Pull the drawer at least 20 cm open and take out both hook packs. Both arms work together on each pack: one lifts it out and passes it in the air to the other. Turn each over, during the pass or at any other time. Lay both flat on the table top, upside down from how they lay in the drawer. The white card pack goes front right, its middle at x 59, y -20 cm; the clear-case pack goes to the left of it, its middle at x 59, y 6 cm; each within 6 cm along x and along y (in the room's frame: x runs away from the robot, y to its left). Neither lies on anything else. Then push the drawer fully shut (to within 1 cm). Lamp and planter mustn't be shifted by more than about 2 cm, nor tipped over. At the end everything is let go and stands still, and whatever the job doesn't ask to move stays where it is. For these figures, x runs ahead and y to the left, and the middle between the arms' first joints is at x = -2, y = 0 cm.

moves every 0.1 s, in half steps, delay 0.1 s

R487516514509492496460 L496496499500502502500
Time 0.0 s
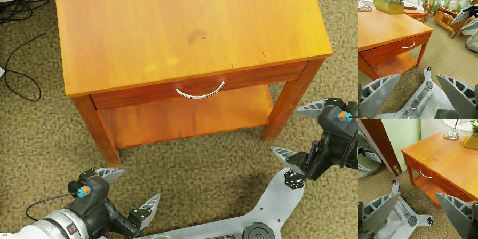C571 R550712319440569540558503582079e609643215 L485726300558559555578479441079e457652187

R474534527518482490460 L492494500501504504500
R454562546528470481472 L482484500500508508500
R438578561538460475492 L473478503502512513500
R431584566542456474500 L462468506502518519500
R431586567542458474500 L456464505502520521500
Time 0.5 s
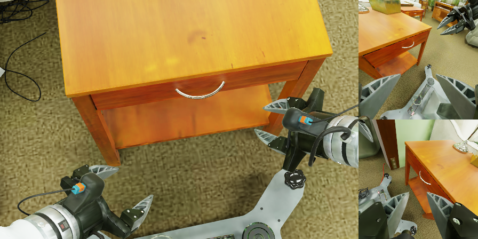C571 R540724330440568543535475590039e607648227 L481723299558563551575484435079e452651188

R433588566540458474500 L452458506504522521500
R429586567540458476500 L452460504504522521500
R433582566537462477500 L458466506502518519500
R434580562533466478500 L464470505501514516500
R445566548517480487500 L476480505502510513500
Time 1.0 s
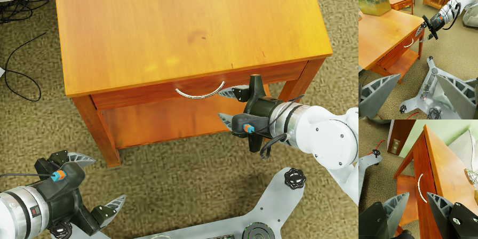C571 R523745346439565545494439579039e596655249 L471715300555572542564496423079e440648191

R454552537505494497500 L485486505502506509500
R470534527 L493494503
R478526516 L498496502
R492514509498500498462
R495504503498500498462
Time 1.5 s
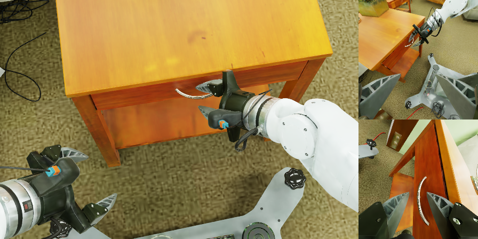C571 R514755354439565545487436576025e583657262 L468712300553575541561500421079e437647192

R500500500500500500476
R498500498500500500493
R498500498500500500493
R498500498500500500493
hold
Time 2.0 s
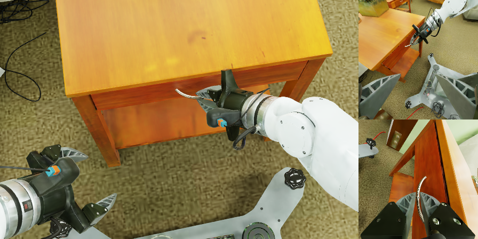C571 R514755354439565545487436576009e583657262 L468712300553575541561500421079e437647192

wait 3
R501500484
R504500470
R509500435
R513500409
R517502385
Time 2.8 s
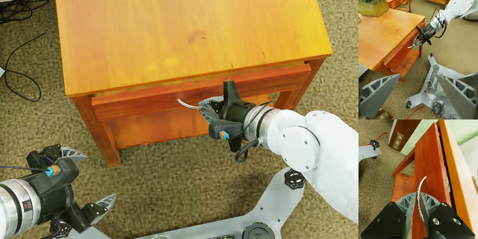C571 R516755346439565546487436575009e587657254 L468712300553575541561500421079e437647192

R519502377
R521502369
R521502369
R521502369
R521502369
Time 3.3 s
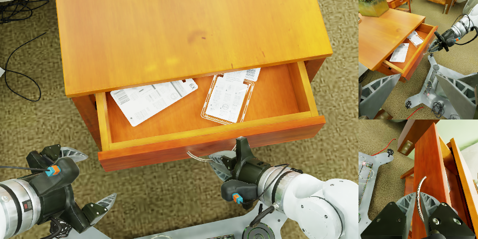C571 R521755316439565546488435575009e600653233 L468712300553575541561500421079e437647192

R521502369
R521502369
R521502378
R519502388
R515502419
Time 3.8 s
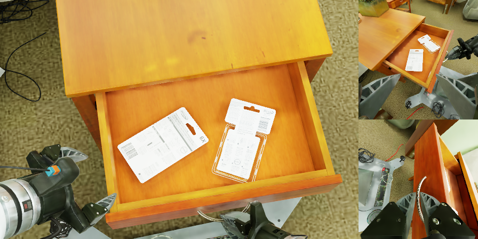C571 R525755286439565546488435575009e607645217 L468712300553575541561500421079e437647192

R509504447
R505504476500498500529
R502502490500498500529
R504502499500500498522
R506502501
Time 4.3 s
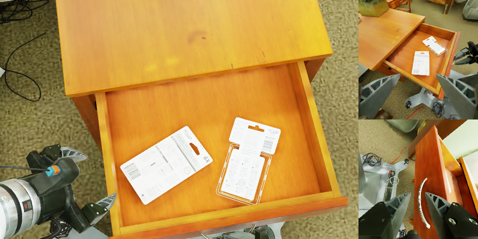C571 R527755277438565545488436576036e608642213 L468712300553575541561500421079e437647192

R504502503
R503502505
R504502503
hold
hold
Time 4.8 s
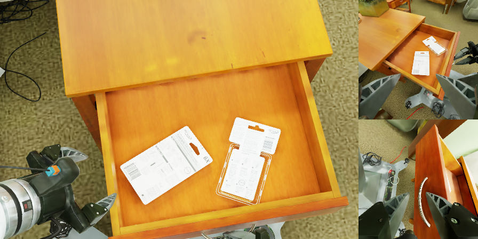C571 R527755277439565545487436575036e610641213 L468712300553575541561500421079e437647192

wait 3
R516474493
R531450486
R531406500501490484500
R523374519503482468500
R510368569507478465540
R515394597506476462540
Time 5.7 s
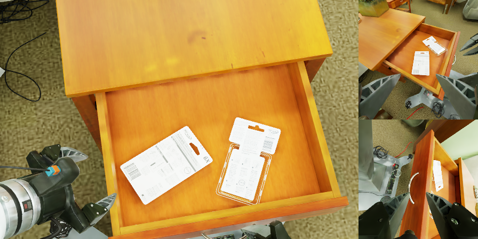C571 R535738278448575541470439573043e621631215 L468712300553575541561500421079e437647192

R524430632508478463530
R525452648510478463510
R530490651510478463500
R528512651510478463500
R532542641506480460500
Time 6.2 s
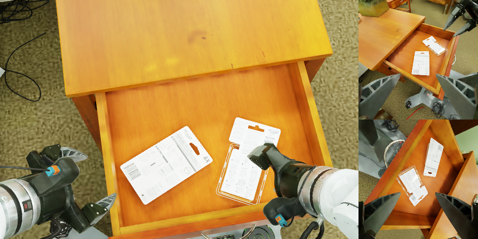C571 R543728309469588535437453562078e623635234 L468712300553575541561500421079e437647192

R527554638506480460500
R515562587504488478500
R503566537503496495500
R500546500
R499518496
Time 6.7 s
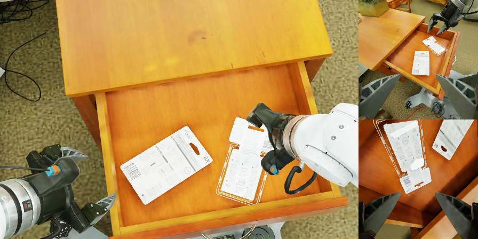C571 R548742330484592536422465552078e612646250 L468712300553575541561500421079e437647192

R496500501
hold
R496500499
R496500499
hold
hold
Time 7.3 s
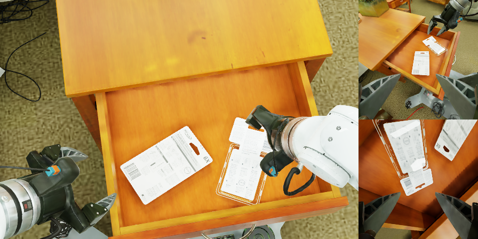C571 R548743330484592536422465552078e611647250 L468712300553575541561500421079e437647192

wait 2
R502518500
R504536503
R507554504
R509564506
R509552504
R508536502
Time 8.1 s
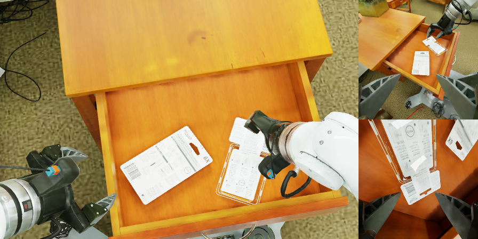C571 R549754331483592536422465552078e607649251 L468712300553575541561500421079e437647192

R494516509500502500496
R485506511
R481498514
R487500512
R493502507500500500460
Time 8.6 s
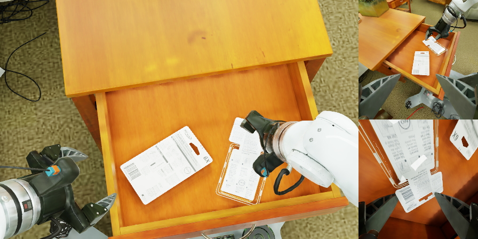C571 R547757333484592536422465553075e604651252 L468712300553575541561500421079e437647192

R498504502500500500460
R500504500500500500460
R500504500500500500460
R500502500500500500469
R500500498500500500482
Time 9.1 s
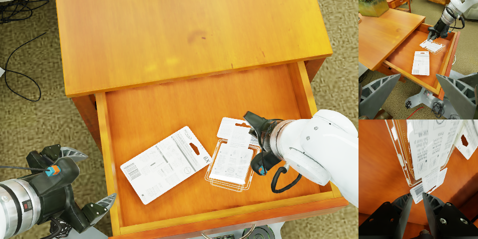C571 R546757334484592536422465553019e603651253 L468712300553575541561500421079e437647192

R503490496498500500483
R503478496498500500483
R502460498500500500484 L520494502507502493494
R502448500500500498486 L542488506515504487494
R499422504500500500488 L580478508528506475500
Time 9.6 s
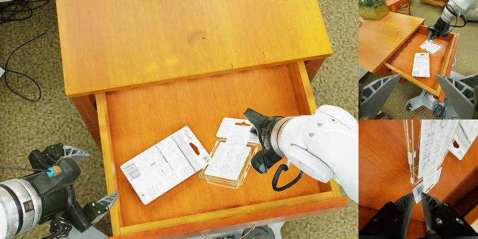C571 R546752334484592536422466553012e605650253 L471711301555572543560502420075e438647192

R494400507500500500491 L604470511535508466500
R496386509498502502494 L619470506538510463500
R494380509495502505500 L618470510538510463500
R498362512474510517500 L618468510538510463500
R504350511452518527500 L616466512538508463500
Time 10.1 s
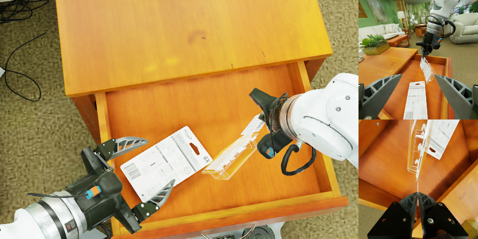C571 R545728332483595528424469557001e611645255 L497702304575535555554514417074e450651189

R508366528460518524500 L590476510528506471500
R510400529472514519500e515460564 L563486509519504479500
R508452512484506509500e519466539 L529492508510502490500
R511482515 L512498502
hold
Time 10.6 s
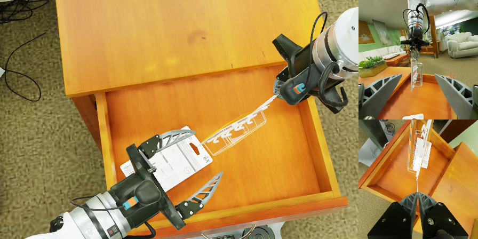C571 R546705335469595503435477572001e614639267 L514698306582510556554520418074e459655194

hold
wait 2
L511524515511504486500
L523550529524508472500
L542554543519508477500
L560532555511506486500
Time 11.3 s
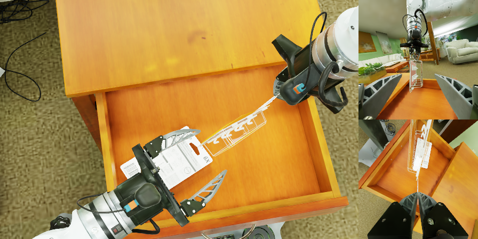C571 R546705335469595503435477572001e613639267 L518705310584493553553523419074e461659206

L556506546506504491485
L543498531501500496485
L520498514500500500460
L507498504500500500460
L500500502500500500460
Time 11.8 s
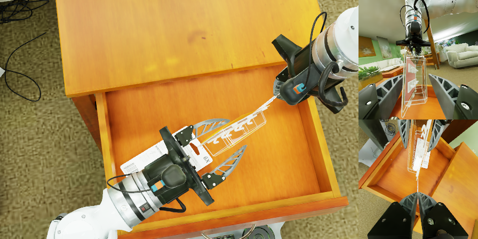C571 R546705335469595503435477572001e613639267 L527705317585488552553523419038e466662218

L500502500500500500470
L500502500500500500471
L500502500500500502471
hold
hold
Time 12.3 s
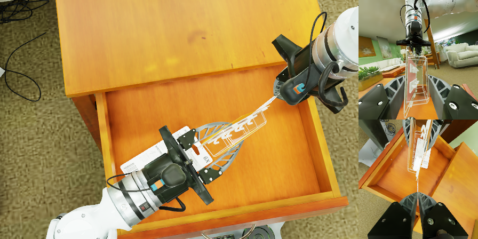C571 R546705335469595503435477572001e613639267 L527705317585488552553524419030e465662219

hold
hold
R500498500500500500540
R500496500500500500540
R508476500500500500540e529466510
R515458497500500500520e540450514
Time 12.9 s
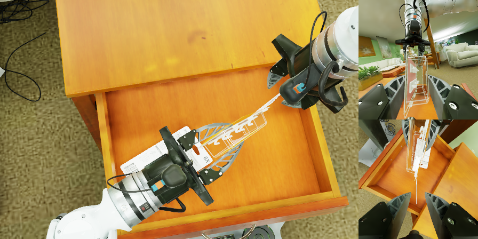C571 R546703334468595503435477573044e615637268 L527705317585489552553524418030e465662218

R524444501503500496507 L482498517487496493490
R521440496 L465498532476492487490
R496480491501498504494e524468501 L438494555462486478490
R469526483502496509494e517480497 L420494571450482473490
R441572459502490513500 L410492580449480471490
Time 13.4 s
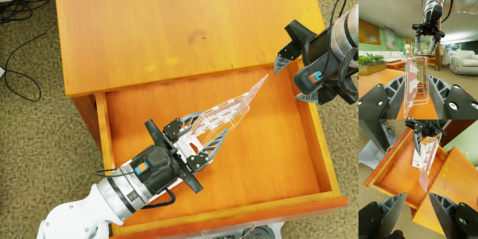C571 R547694334467594505435474572047e621630269 L518706325579492560560497420030e464661219

R423592449503488517500 L412490580449480471490
R412604439500488520500 L412490580447480471490
R414606440498488520500 L410488580449480471490
R414606441498488520500 L410488580449480471490
R414604443500488520500 L410488581449480471490
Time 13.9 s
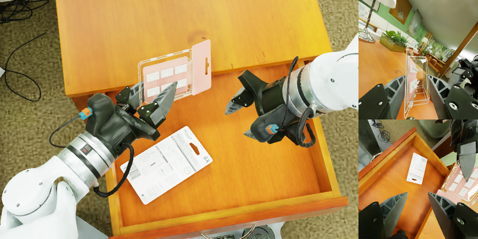C571 R524718323449586503434458563045e615639263 L494706345566509574563440451030e460661224

R418606444500490518500 L411484584449480471490
R421610445500490518500 L409484585448480473490
R453596462498494510500 L411482586449480471490
R488584479 L411482586449480471490
R503546496 L426492581457482473490
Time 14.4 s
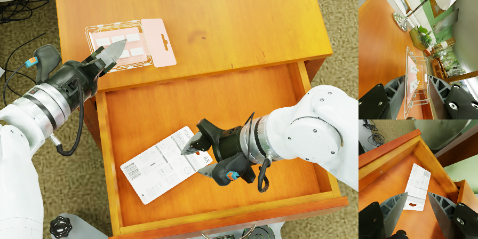C571 R509740314438579501436449558045e606648260 L475707362559530575550414495030e457659236

R503518496 L439500577462482476490
L477526550479490485490
L507534534497496493490
L520542512
L515532505
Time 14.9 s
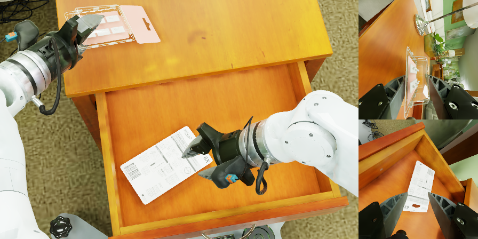C571 R510743314439579501436450558045e604649260 L467713374556539573538409519030e455652255

L505510507500500502540
L501504504500500502540
L500512502496502509534e495500497
L498528500492502517514e499502496
L496536499491502523500
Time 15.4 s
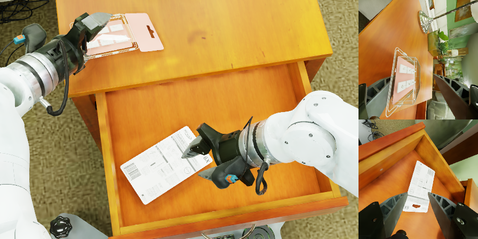C571 R510743313439579500436450558045e604649260 L468718375555543572542412521068e454650257

L498538500489500522500
L502528500492500517500
L502518500495500513500
L480510490496500507500
L461502482
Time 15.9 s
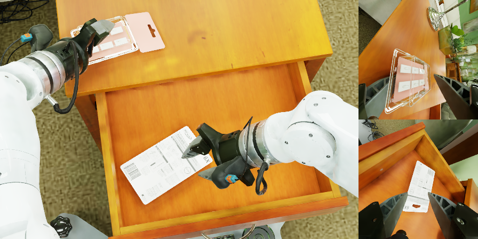C571 R510743313439579500436450558045e604649260 L467726374547556568555421527069e455651256

L440500473
L437500469
L433456468
L431412467e470516445
L452428486e477510461
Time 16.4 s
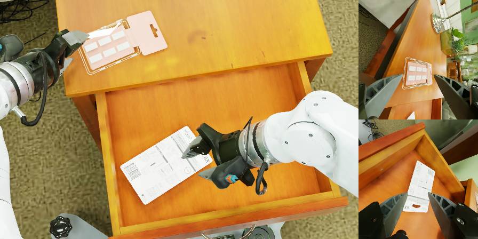C571 R510743313439579500436450558045e604649260 L453720367548557567555421528069e450652251

L481478494
L507506495
L504502499
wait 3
R500518500
R502538502
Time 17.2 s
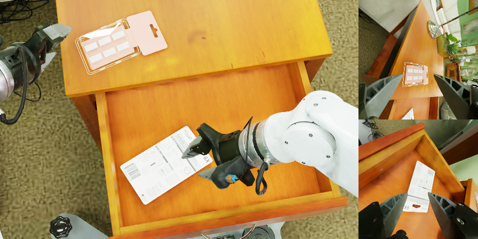C571 R509744313439579500436450558045e603649260 L449714366547557568556421527069e447653247

R503558505500498500500
R506566509
R507554507 Le482498490
R505538505 Le480496490
R494518511500498500493 L495506497
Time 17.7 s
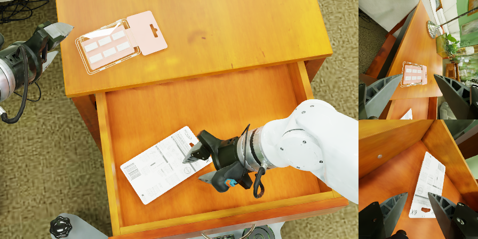C571 R510757314439579500435450557045e596652263 L449714366547557567556421527069e446653246

R485506515500498500493
R484498519
R487500514
R494502509500502500462 Le476494489
R497502504500500500462 Le474494488
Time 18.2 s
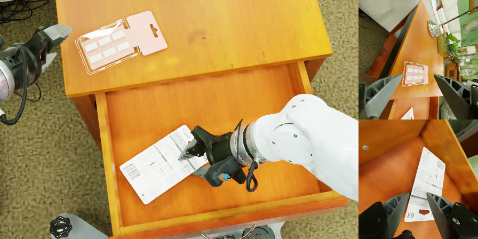C571 R507758317439579499435450557033e592653265 L449714366547556568555421527069e445652246

R502506498500500500474 L499506494
R505510497498500498476
R507510495498500498477
R507510493498500498477
R510500492 Le475492491
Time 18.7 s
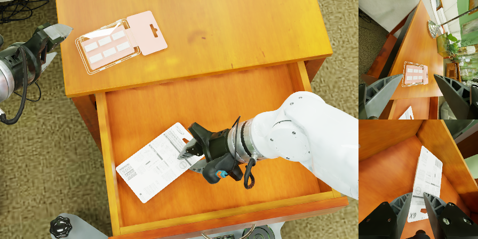C571 R506757319437578500435449556024e592653266 L449714366547557568555421527069e442652244

R509488494 Le473490490
R507470493 L515484485503508515500
R507458493499500496482 L533458480509512526500
R507436495498500498486 L560428465514522542500
R505418497500500498491 L578412451518528553500e474504419
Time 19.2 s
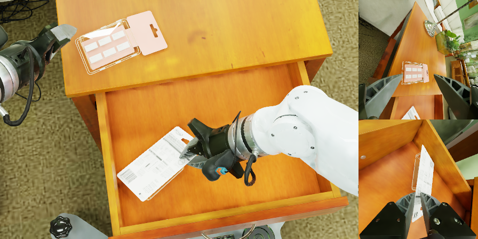C571 R506749318438579499435450557007e596651265 L452709363542561567568430521069e440653238

R504406501 L592398448521532557500e460492426
R493390505 L602406439517534559500
R492386517 L609418437515534556500
R497388526 L613428437517534555500e467482481
R504392560500492500500 L620460431515536554500e461478492
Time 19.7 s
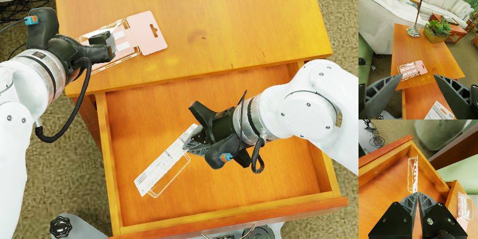C571 R506726319440580499434451557000e604647266 L468685352522568570597475493069e436653225

R512396592498486498500e475480572 L626482424515536556500
R519404626499486496500e456472593 L634512415513536558500
R517412628496486497500 L643530411511536555500
R520414633496486497500 L637554430506534548500e506498552
R520416631497486495500 L622568454505532544500e512496572
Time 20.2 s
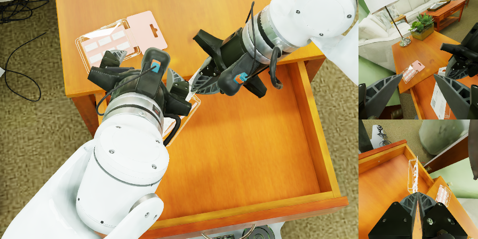C571 R510704341444581487425456549000e597639283 L493681337504563578590531470069e434652227

R515432605499490496500e451420590 L573574495501520525500
R510446580498494498500e464424568 L537572520494510507500
R512476539 L505550515494502501500
R503490517 L506532493494502499500e490490516
L508526481492502498500e488492508
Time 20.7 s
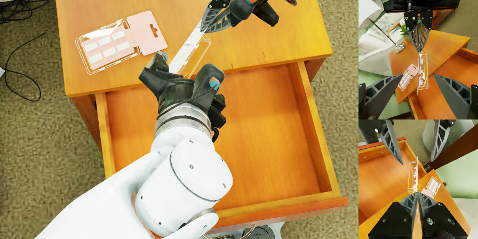C571 R514692360447583481420459545000e586625301 L505690341503560580581545463069e437651239

L504526480492502500500
L504526478492502500500
L504526478492502498500
L503518486
L502510492
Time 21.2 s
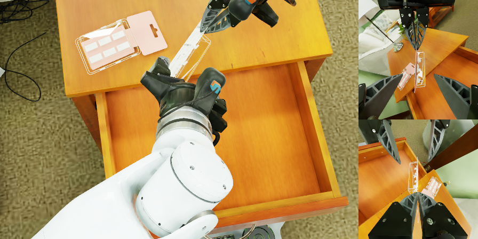C571 R514692360447583481420459545000e586625301 L505693339503562579581545462069e436650240

L501506494
hold
hold
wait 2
L501520527502502500500
L501542553
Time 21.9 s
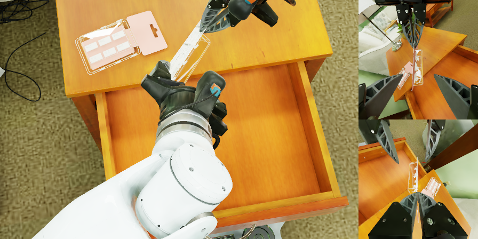C571 R513692360447583481420459545000e586625301 L506695340505562578581543461069e436650241

L496546560504502503483
L499538553504502503483
L498522528502500502460
L500506510500500502460e501492516
L502498502500500500460e496494511
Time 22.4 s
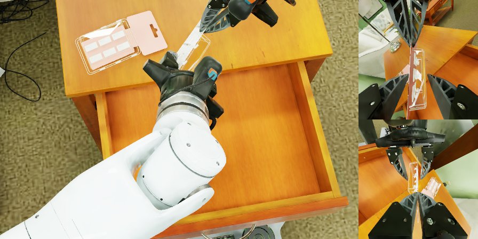C571 R513692360447583481420459545000e586625301 L506703349504561579580545461033e437648247

L502498502500500500475
L500498502500500500476
L500500502500500500477
L500500502500500500477
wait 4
R502498498500500500540
R502498498500500500540
R521472506500500500540
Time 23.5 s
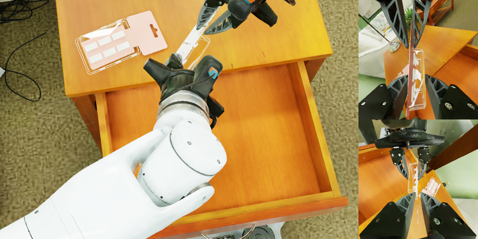C571 R513691359447582481421459544030e588623301 L506703350504561579580545461024e437648249

R540446514500502500520e541458510
R575426522502502500507e564444505 L507502506496496489490e498494510
R607428516 L513506515495490476490e502496511
R608442510 L520506531490484461490
R593452507 L529512539484478448490
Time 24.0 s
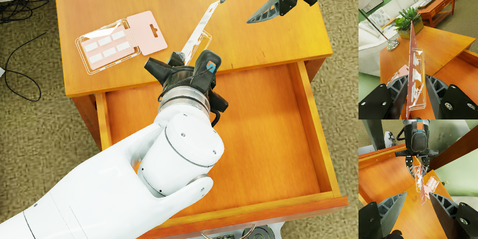C571 R531676362445582481421458545050e600616299 L509704352510564576589529464024e439648250

R561492482500512500500 L530512543483474441490
R532526462500524502500 L529518539483474443490
R519564418497538505500e614502401 L527520538483474443490
R522578394496552509500e626484373 L528518541481476441490
R532592374494554509500 L528518541481476441490
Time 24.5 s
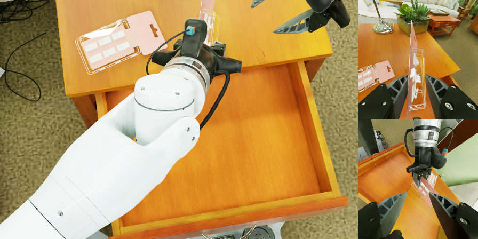C571 R538679354438578495437454562050e618611287 L517707362527565571596480482024e445651250

R525592368494552511500 L526518542483474443490e554520497
R525588370492554511500 L529520539481474443490e560518498
R525590366490554510500 L531520537480474441490
R525588366492554511500 L529520539481474441490
R525590366491554513500 L529522539483474441490
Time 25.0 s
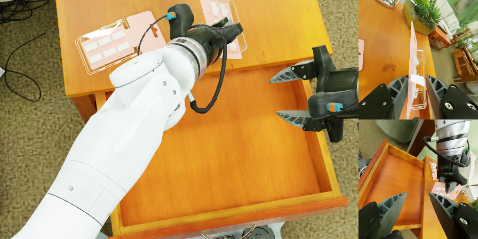C571 R545699328435571527482451585050e636600262 L526710372545557569574433508024e458654251

R523588366489556512500 L526532532485480454490
R525590366489556512500 L525538530487484465490
R519586367489556514460 L524546523493492482490
R523590368489556512460 L523554517497498495490
R525594379491556513464 L516544510
